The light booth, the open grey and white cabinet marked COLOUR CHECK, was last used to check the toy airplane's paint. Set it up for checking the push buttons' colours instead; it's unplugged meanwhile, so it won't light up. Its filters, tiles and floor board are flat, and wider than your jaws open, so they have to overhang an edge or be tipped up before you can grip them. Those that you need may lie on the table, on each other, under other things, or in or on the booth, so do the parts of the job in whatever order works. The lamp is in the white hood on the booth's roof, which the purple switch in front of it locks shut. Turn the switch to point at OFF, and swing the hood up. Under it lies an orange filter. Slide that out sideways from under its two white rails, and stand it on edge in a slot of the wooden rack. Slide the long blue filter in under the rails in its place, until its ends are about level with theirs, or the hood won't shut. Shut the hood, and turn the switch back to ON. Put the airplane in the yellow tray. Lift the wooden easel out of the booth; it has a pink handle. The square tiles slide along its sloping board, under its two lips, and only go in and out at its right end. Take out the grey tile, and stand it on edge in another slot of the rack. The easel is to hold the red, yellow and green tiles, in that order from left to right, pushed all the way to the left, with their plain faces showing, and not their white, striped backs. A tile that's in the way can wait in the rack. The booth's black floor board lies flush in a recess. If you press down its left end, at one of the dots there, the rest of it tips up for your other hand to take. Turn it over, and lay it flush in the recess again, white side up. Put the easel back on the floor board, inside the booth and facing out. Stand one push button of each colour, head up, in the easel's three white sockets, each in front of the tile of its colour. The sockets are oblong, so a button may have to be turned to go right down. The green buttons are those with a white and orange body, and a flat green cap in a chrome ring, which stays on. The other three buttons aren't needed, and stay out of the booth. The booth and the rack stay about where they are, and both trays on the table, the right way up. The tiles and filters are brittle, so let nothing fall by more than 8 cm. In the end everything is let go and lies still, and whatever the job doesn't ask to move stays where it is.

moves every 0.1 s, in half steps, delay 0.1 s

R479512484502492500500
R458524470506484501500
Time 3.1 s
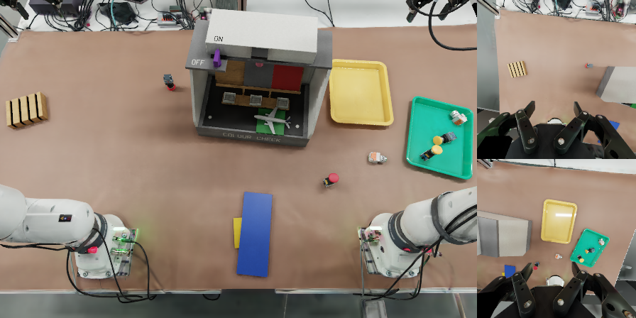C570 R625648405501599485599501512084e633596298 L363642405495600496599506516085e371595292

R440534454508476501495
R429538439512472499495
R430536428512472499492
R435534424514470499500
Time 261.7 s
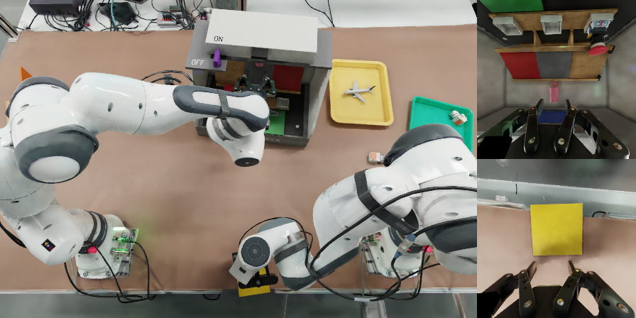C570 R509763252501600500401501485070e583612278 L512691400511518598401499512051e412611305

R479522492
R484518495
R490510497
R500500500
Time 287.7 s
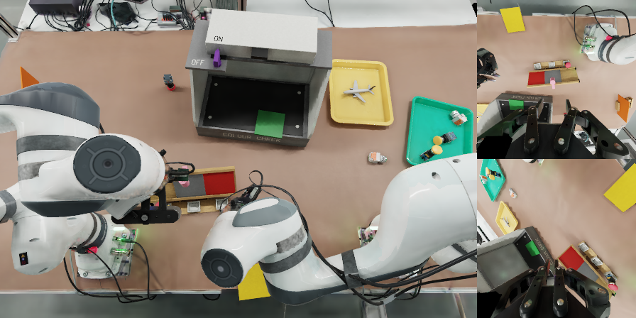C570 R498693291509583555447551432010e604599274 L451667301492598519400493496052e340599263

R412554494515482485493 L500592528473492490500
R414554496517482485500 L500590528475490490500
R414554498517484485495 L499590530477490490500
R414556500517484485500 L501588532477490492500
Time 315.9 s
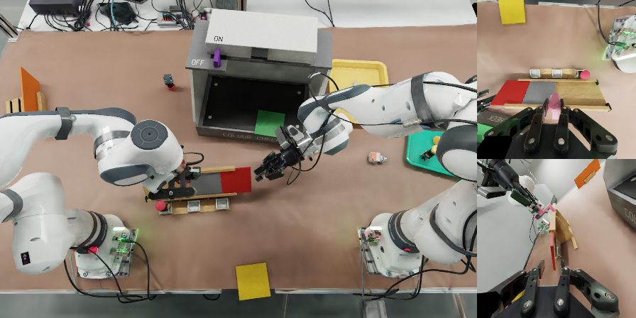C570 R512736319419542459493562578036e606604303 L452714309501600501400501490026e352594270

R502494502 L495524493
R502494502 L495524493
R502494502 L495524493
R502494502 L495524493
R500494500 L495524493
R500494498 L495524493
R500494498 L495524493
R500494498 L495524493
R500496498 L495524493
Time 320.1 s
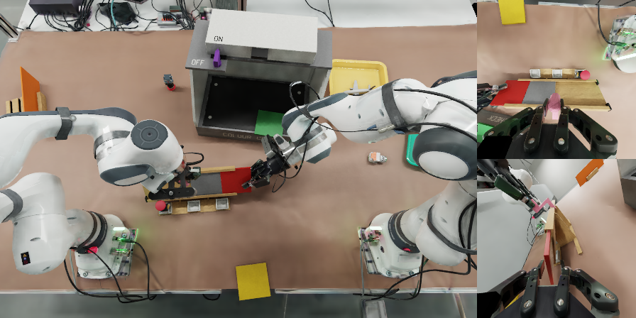C570 R500742313418541459492562578036e598609306 L452714309501600501400501490026e352594270

R502490496 L495524493
R502490498 L495524493
R504492498 L495524493
R504494498 L495524493
R506496497 L495524493
R506498497 L495524493
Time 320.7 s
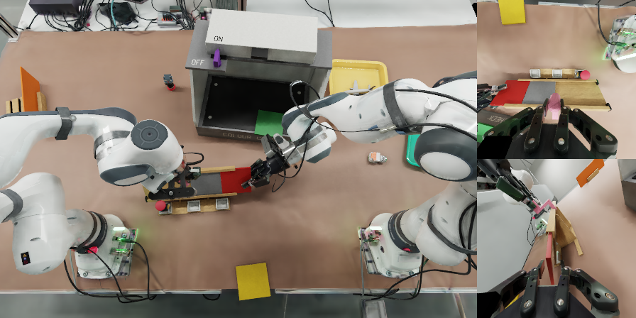C570 R500741314418541459492561579036e598609306 L452714309501600501400501490026e352594270

R507500495 L495524493
R504500496 L495524493
L495524493
R500498500498500502463 L495524493
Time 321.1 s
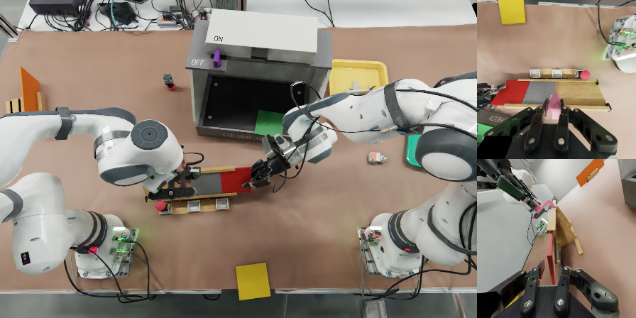C570 R501741313418541459492562578036e598609306 L452714309501600501400501490026e352594270

R500498500498500502463 L495524493
R500498500498500502465 L495524493
R500500500500500502481 L495524493
R500500500500500500493 L495524493
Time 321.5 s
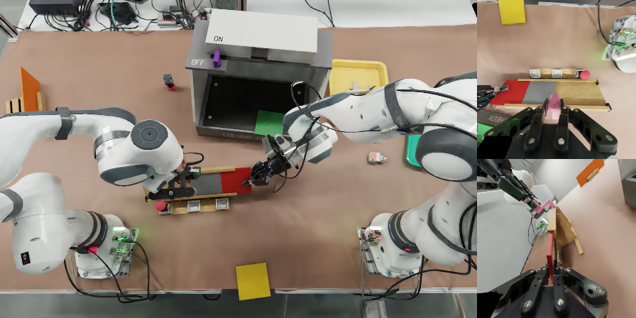C570 R501741313418541459492562578007e598609306 L452714309501600501400501490026e352594270

R500500500500500500493 L495524493
R500500500500500500493 L495524493
L495524493
L495524493
L495524493
L495524493
L495524493
L495524493
L495524493
L495524493
L495524493
L495524493
L495524493
L495524493
L495524493
L495524493
L495524493
L495524493
L495524493
R506500501 L495524493
R514500501 L495524493
R520500502 L495524493
R528498502 L495524493
R536498503 L495524493
R542498502 L495524493
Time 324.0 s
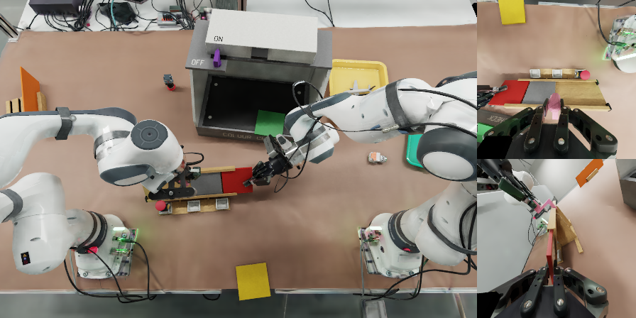C570 R503741313418540460492563578007e599608306 L452714309501600501400501490026e352594270

R548498502 L495524493
R550496502 L495524493
R552496503 L495524493
R552494503 L495524493
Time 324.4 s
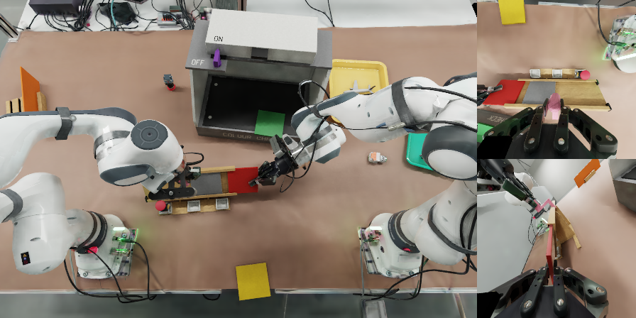C570 R509741314417540460493563578007e602607306 L452714309501600501400501490026e352594270

R540494502 L495524493
R536494501 L495524493
R532494501 L495524493
R530494499502494502493 L495524493
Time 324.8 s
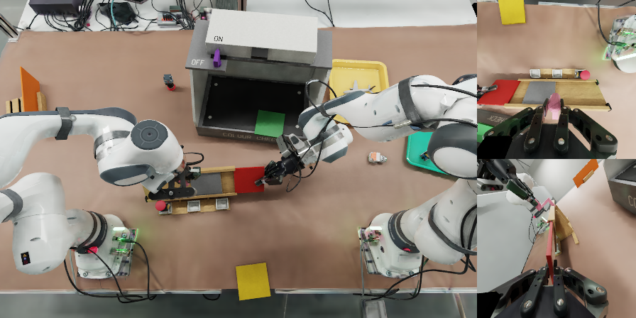C570 R514741314418541461494563578007e604606305 L452714309501600501400501490026e352594270

R524492498502494502493 L495524493
R524492498502494502493 L495524493
R524492500504494502493 L495524493
R524492500504494502493 L495524493
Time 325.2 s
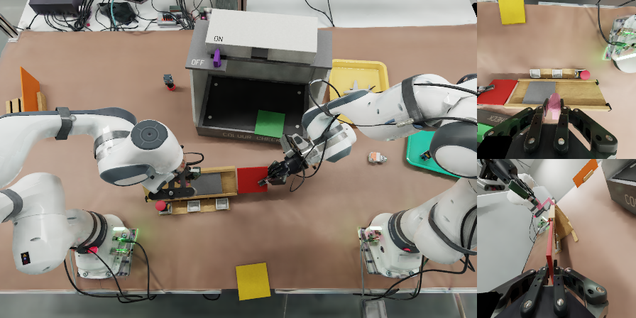C570 R516742314417540460494563577007e605605305 L452714309501600501400501490026e352594270

R526492500504494502493 L495524493
R522492500504494502493 L495524493
R516492499 L495524493
R512492499 L495524493
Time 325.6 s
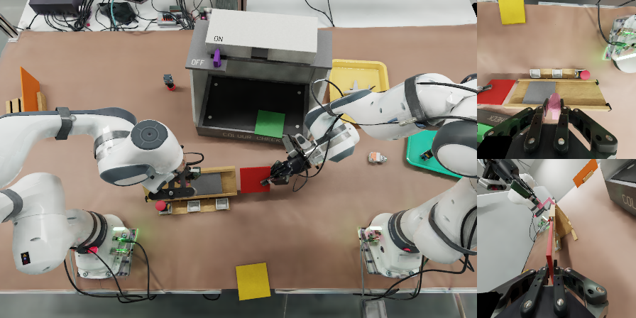C570 R519741314417540461494563578007e605605305 L452714309501600501400501490026e352594270

R508492499 L495524493
R508492499 L495524493
R506494501 L495524493
R504496500 L495524493
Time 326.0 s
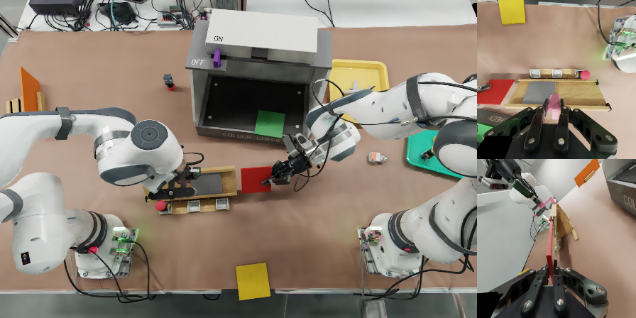C570 R519741314418540459491562578007e606605305 L452714309501600501400501490026e352594270

L495524493
L495524493
L495524493
L495524493
L495524493
L495524493
L495524493
R518480498500498498493 L495524493
R537462493500496498493 L495524493
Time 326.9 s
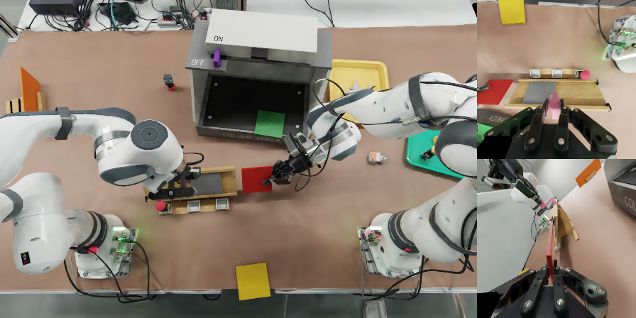C570 R520740314418540459491561578007e607604304 L452714309501600501400501490026e352594270

R533460471502480496493 L495524493
R523462448503468494493 L495524493
R508472430503458490493 L495524493
R497484421505454488493 L495524493
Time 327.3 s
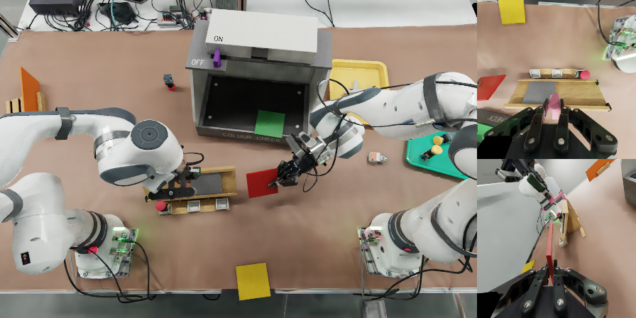C570 R526736308426542448479559578007e610601301 L452714309501600501400501490026e352594270

R493492417507450487493 L495524493
R489496419507450485493 L495524493
R491496425509450485493 L495524493
R494496429512450483493 L495524493
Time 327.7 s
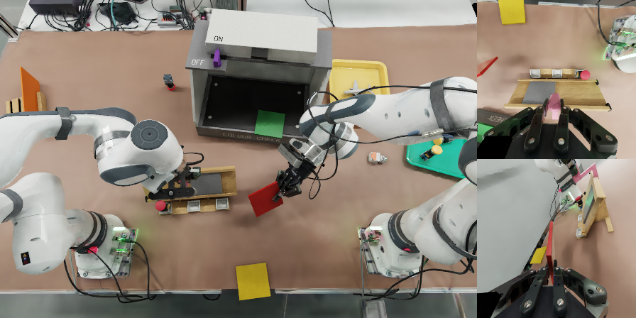C570 R528735293448549430459558571007e610600297 L452714309501600501400501490026e352594270

R500496434512452483493 L495524493
R504496436514452483493 L495524493
R507494440514452483493 L495524493
R511494443514452483493 L495524493
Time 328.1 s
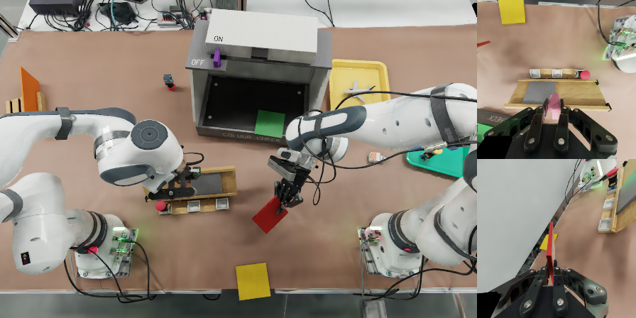C570 R533735283473558423445557561007e609599294 L452714309501600501400501490026e352594270

R513492447514454483493 L495524493
R515492449514454483493 L495524493
R516492453516454481493 L495524493
R518490457516454481493 L495524493
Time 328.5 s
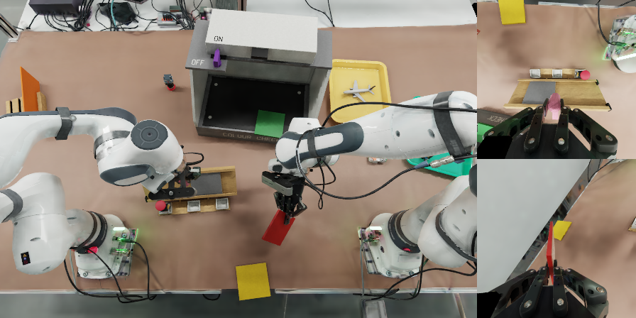C570 R539735276496563423436558551007e608599291 L452714309501600501400501490026e352594270

R517490463516454481493 L495524493
R519488468518454482493 L495524493
R520490474518454482493 L495524493
R520490476518456482493 L495524493
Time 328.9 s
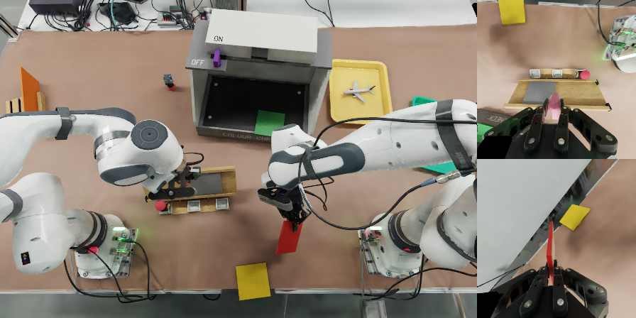C570 R547734271525569432430561537007e607599288 L452714309501600501400501490026e352594270

R520490482518456482493 L495524493
R519490486518456482493 L495524493
R517490491520456482493 L495524493
R514492495520454482493 L495524493
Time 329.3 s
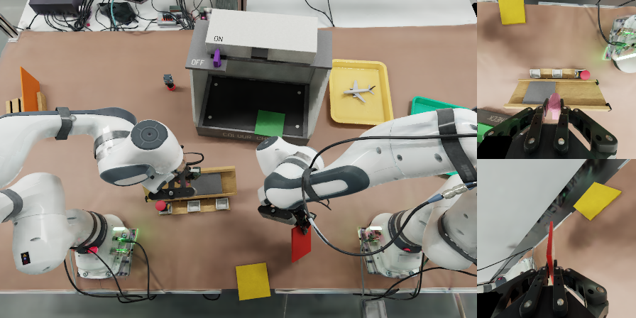C570 R554732270545571446428565526007e606599286 L452714309501600501400501490026e352594270

R512492501520454482493 L495524493
R510494503518454480493 L495524493
R507496509518456480493 L495524493
R503500512518456480493 L495524493
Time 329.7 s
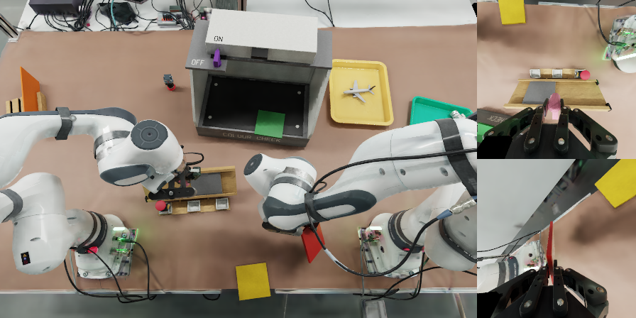C570 R561730273563571468430569515007e605599283 L452714309501600501400501490026e352594270

R498504518518456480493 L495524493
R496504520518456478493 L495524493
R492504523518456478493 L495524493
R490504527518456478493 L495524493
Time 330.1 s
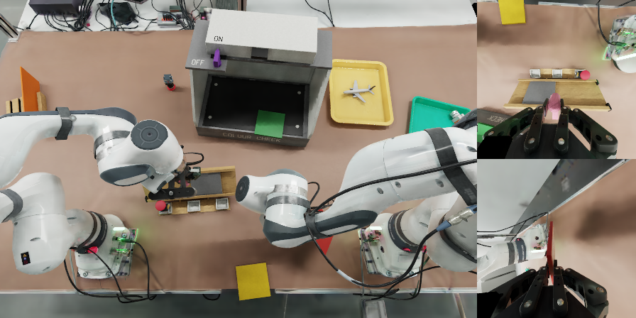C570 R566728280576564495436576506007e600601282 L452714309501600501400501490026e352594270

R485504531518454480493 L495524493
R483504535518454480493 L495524493
R479502538518454480493 L495524493
R474502540518454482493 L495524493
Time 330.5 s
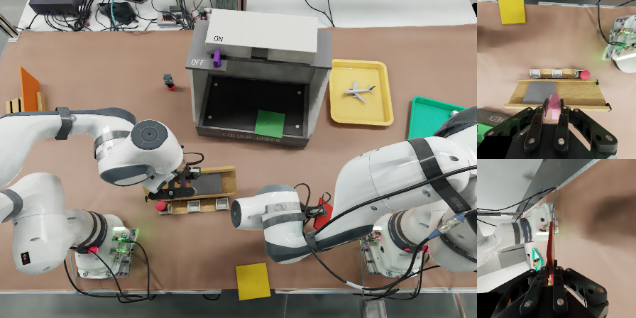C570 R568726288581556518443582500007e597602281 L452714309501600501400501490026e352594270

R470504544518454482493 L495524493
R468504545516454481493 L495524493
R462506547516452479493 L495524493
R457506550514452479493 L495524493
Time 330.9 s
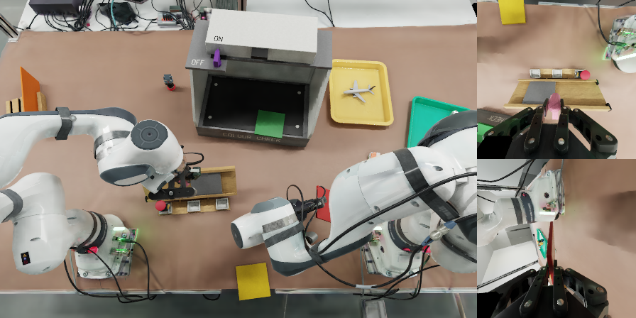C570 R568723299578545544451587498007e593605280 L452714309501600501400501490026e352594270

R451506552514450479493 L495524493
R447508552512450479493 L495524493
R443508553512450477493 L495524493
R443510553512450477493 L495524493
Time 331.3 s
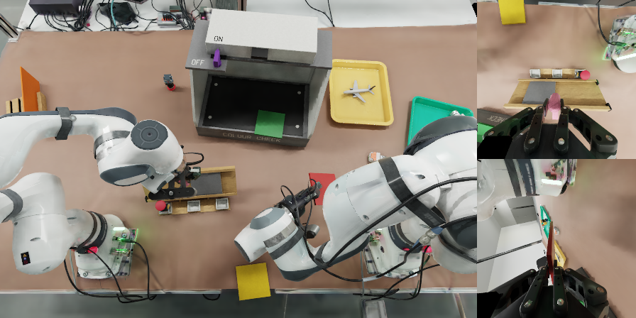C570 R562721311568532566460592497007e589607279 L452714309501600501400501490026e352594270

R441512555512450479493 L495524493
R439514555512450479493 L495524493
R435514554510448479493 L495524493
R431514554510448479493 L495524493
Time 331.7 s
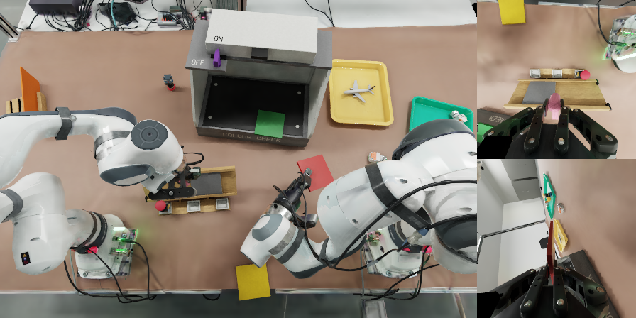C570 R553718325548518586471596497007e586609280 L452714309501600501400501490026e352594270

R427514552510450479493 L495524493
R425518550510450481493 L495524493
R420522545508450481493 L495524493
R416528543506450480493 L495524493
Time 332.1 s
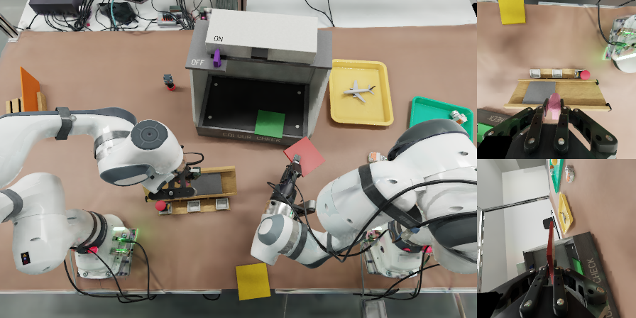C570 R544716334529507595479598499007e585610280 L452714309501600501400501490026e352594270

R412532538504450482493 L495524493
R413536534504450482493 L495524493
R409538530501450484493 L495524493
R409540528502452482493 L495524493
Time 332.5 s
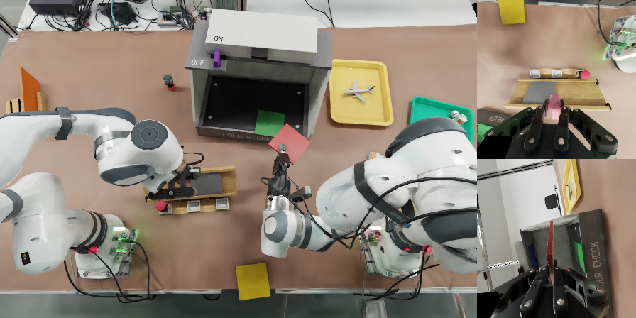C570 R529715344501498600487599502007e584611282 L452714309501600501400501490026e352594270

R407544526499452484493 L495524493
R406546524499452484493 L495524493
R404550522497452484493 L495524493
R404554518497450484493 L495524493
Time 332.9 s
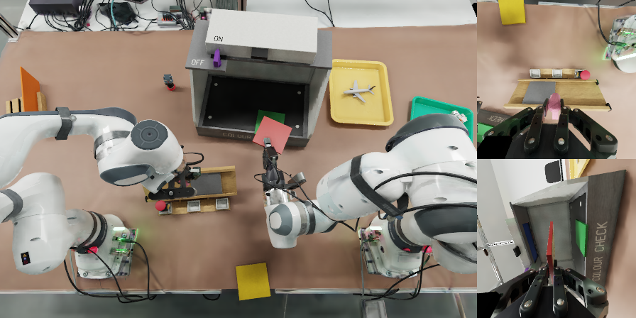C570 R515716349476495597492600503007e584612284 L452714309501600501400501490026e352594270

R405558512497450486493 L495524493
R405560508497450486493 L495524493
R403566501495450488493 L495524493
R404570499493450487493 L495524493
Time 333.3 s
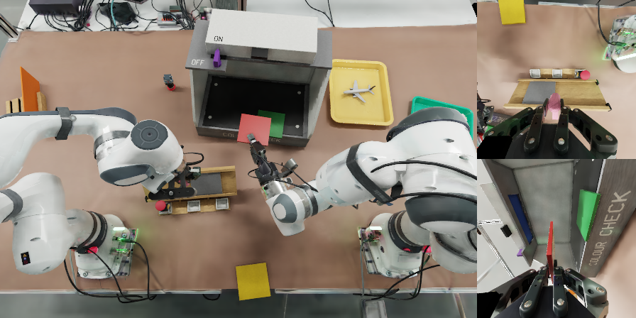C570 R502719352453495588496600504007e583613288 L452714309501600501400501490026e352594270

R417578509493456491493 L495524493
R430582522491464493493 L495524493
R450576520490478497493 L495524493
R466576525490488497493 L495524493
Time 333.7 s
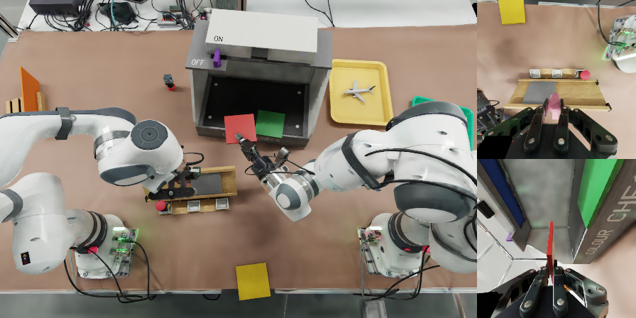C570 R493724356436497577499600503007e582615292 L452714309501600501400501490026e352594270

R476572524492494497493 L495524493
R480568524492496497493 L495524493
R482562520492498499493 L495524493
R484558519490498499493 L495524493
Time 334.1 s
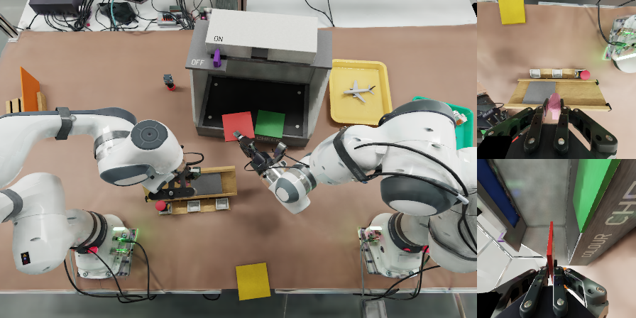C570 R493728359435497576499600504007e580618294 L452714309501600501400501490026e352594270

R485554515490498499493e470532501 L495524493
R485552515492498499493e470532497 L495524493
R485552513492496499493 L495524493
R481552506492496499493 L495524493
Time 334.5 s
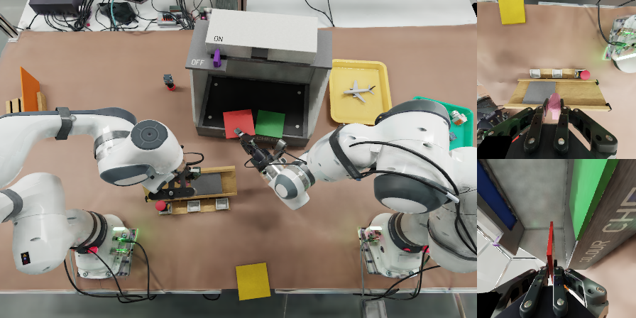C570 R493730363436497576499600503007e578620295 L452714309501600501400501490026e352594270

R482554504492496497493 L495524493
R482550500492496497493 L495524493
R480546498492496497493 L495524493
R480544494492496499493e475526490 L495524493
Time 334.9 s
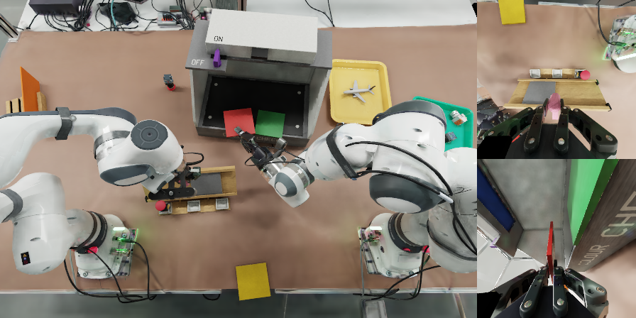C570 R493731365435497576499600503007e577621295 L452714309501600501400501490026e352594270

R481542492492496499493e475524490 L495524493
R481542490492496499493 L495524493
R481542490492498497493 L495524493
R485536493494498497493 L495524493
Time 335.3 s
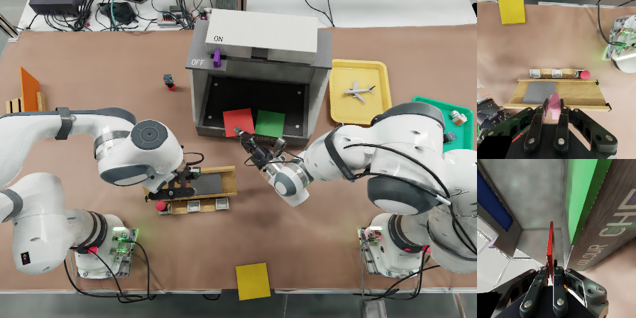C570 R492734364434499575500600501007e576622295 L452714309501600501400501491026e352594270

R490526497 L495524493
R498514502 L495524493
R502504502 L495524493
R504496502 L495524493
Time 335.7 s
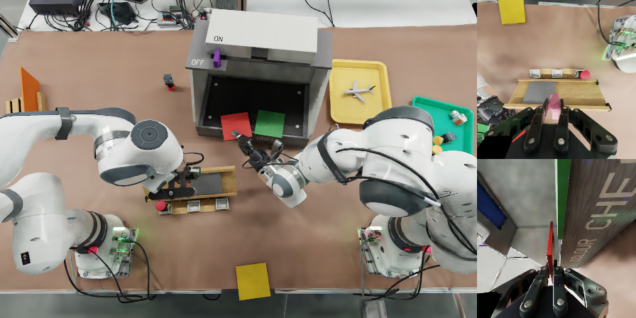C570 R491737364434500575500600500007e574624294 L452714309501600501400501491026e352594270

R504492500 L495524493
R504492500 L495524493
R504492498 L495524493
R504492498 L495524493
R504492498 L495524493
R504492498 L495524493
R504492498 L495524493
R504494498 L495524493
R504496498 L495524493
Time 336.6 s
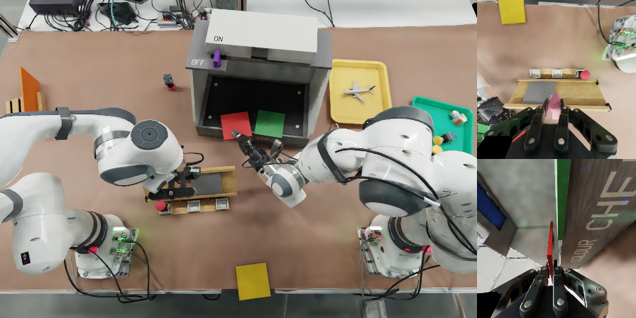C570 R490737364434500575500600499007e574624294 L452714309501600501400501491026e352594270

R506498499 L495524493
R506500497 L495524493
R506500497 L495524493
R504500498 L495524493
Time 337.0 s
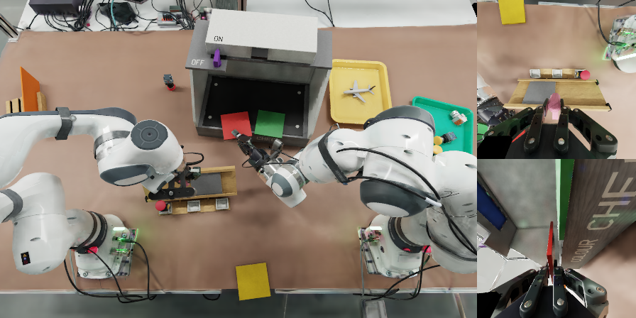C570 R491737364434501575500600499007e574624294 L452714309501600501400501491026e352594270

L495524493
L495524493
L495524493
L495524493
R496506500 L495524493
R494512499 L495524493
R492518499 L495524493
R492524499 L495524493
R492528499 L495524493
R492532501e473530490 L495524493
R492534501e471534487 L495524493
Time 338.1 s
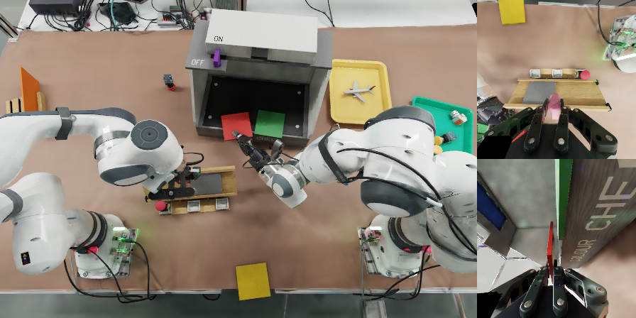C570 R491737364434501575500600499007e574624294 L452714309501600501400501491026e352594270

R490532503 L495524493
R488528503 L495524493
R487524507 L495524493
R487520511 L495524493
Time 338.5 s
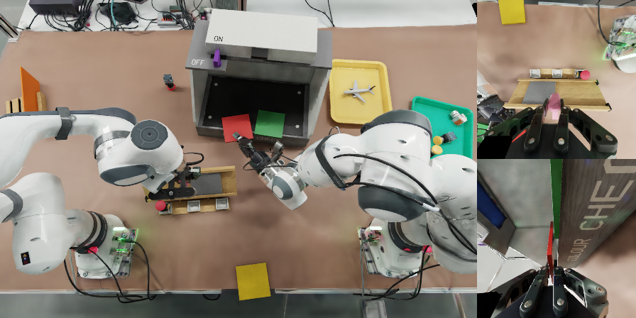C570 R492739362434501575502600500007e573625292 L452714309501600501400501491026e352594270

R487520513 L495524493
R487520511 L495524493
R487518509 L495524493
R490516505 L495524493
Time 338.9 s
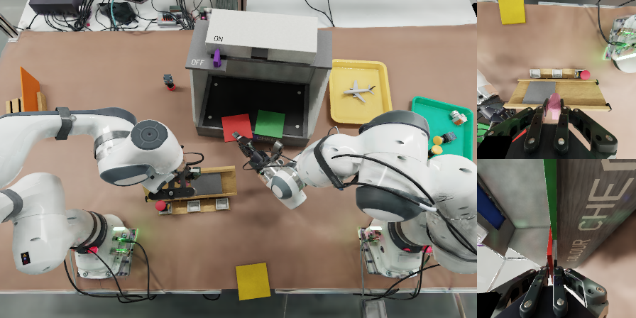C570 R491740364434501575501600499007e572626292 L452714309501600501400501491026e352594270

R494508501 L495524493
L495524493
L495524493
L495524493
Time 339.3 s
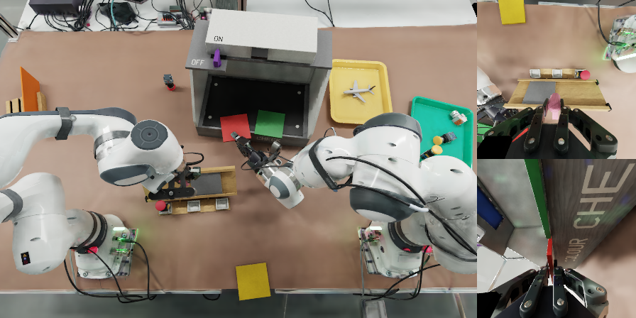C570 R490741364434500575500600500007e570628293 L452714309501600501400501491026e352594270

L495524493
L495524493
L495524493
L495524493
L495524493
L495524493
L495524493
R504500498500500498519 L495524493
R504500498500500498519 L495524493
R504500498500500498519 L495524493
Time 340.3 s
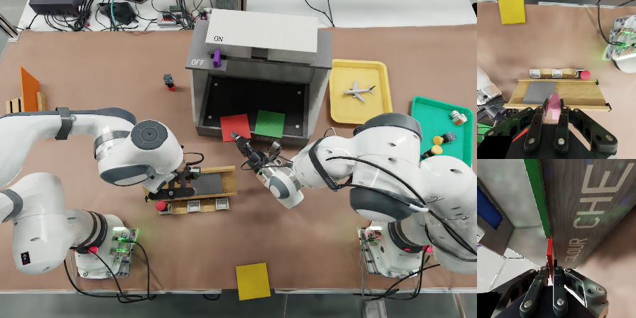C570 R490741364434500575500600500022e570628293 L452714309501600501400501491026e352594270

R502500498500500500508 L495524493
L495524493
R498496502 L495524493
R498496502 L495524493
R498496502 L495524493
R498496502 L495524493
R498496502 L495524493
R498496502 L495524493
R518496480 L495524493
R536496459 L495524493
R552494436498502500500 L495524493
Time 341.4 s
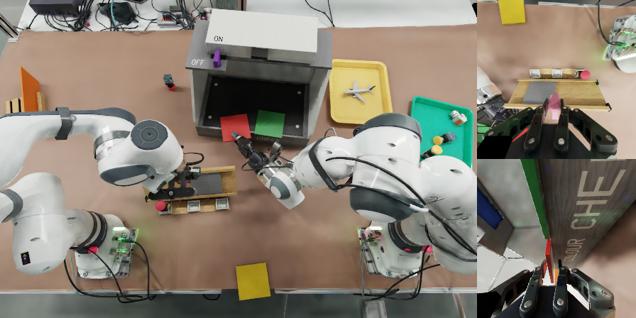C570 R492742362434501575500600500026e571627291 L452714309501600501400501491026e352594270

R561488419 L495524493
R556474409492508499500 L495524493
R547462406486514499500 L495524493
R535454405482518496493 L495524493
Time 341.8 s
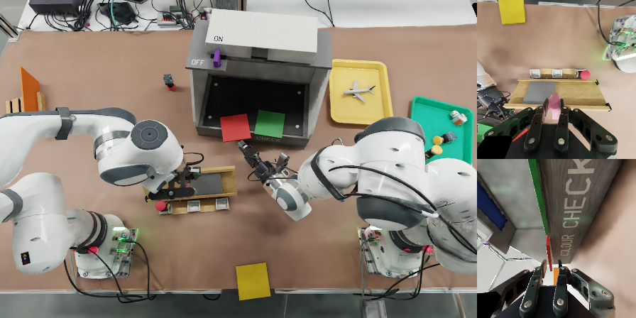C570 R499742349439504579500600494026e573623287 L452714309501600501400501491026e352594270

R529450404480520494493 L495524493
R526452406481522492490 L495524493
R526454408481522490500 L495524493
R526460410483520490493 L495524493
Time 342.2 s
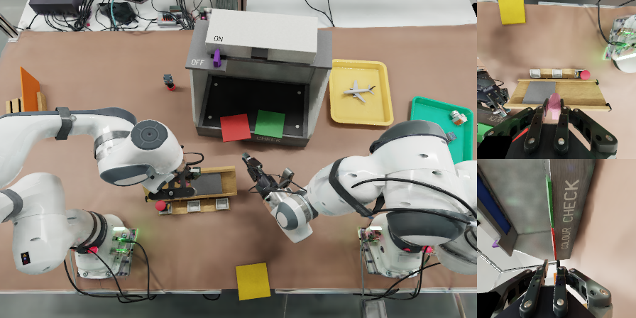C570 R502736335450514585499599484016e579615280 L452714309501600501400501491026e352594270

R526464410485520491500 L495524493
R522468412487520489492 L495524493
R516470409489520489500 L495524493
R502470410489520489492 L495524493
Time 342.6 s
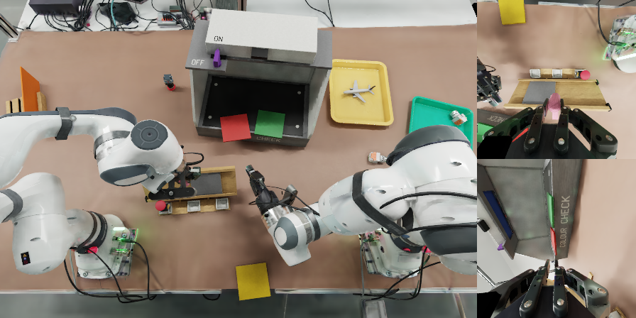C570 R506732323460521589500597477007e584610276 L452714309501600501400501491026e352594270

R486470410491520489500 L495524493
R459472420491518489494 L495524493
R440476428493518489500 L495524493
R423484441493516489500 L495524493
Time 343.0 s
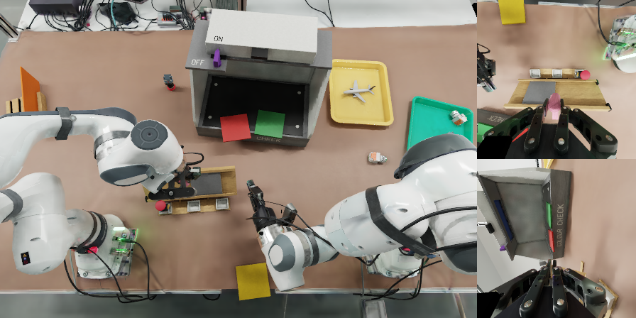C570 R503727308470529591501595470001e586609271 L452714309501600501400501491026e352594270

R414494450493516489500 L495524493
R405508457493516489500 L495524493
R401518463495516488500 L495524493
R396526471495514488498 L495524493
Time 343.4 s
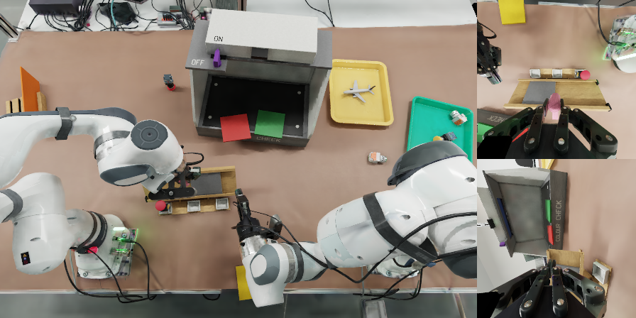C570 R491725301477534591501594465001e581613270 L452714309501600501400501491026e352594270

R394530476495512490498 L495524493
R393532480493512489498 L495524493
R393530484493512489498 L495524493
R393528486493512489498 L495524493
